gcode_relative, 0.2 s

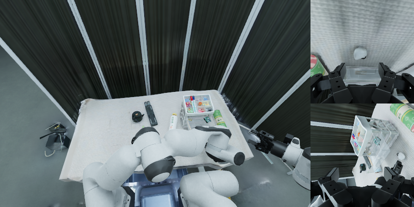R 231 -553 326, 73 60 -33, -20 -27 -94, 85. L 305 -404 100, 62 7 -78, -11 99 0, 62. Camera -113 -27 1078, 63 0 -77, -4 -100 -3

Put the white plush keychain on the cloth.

M2
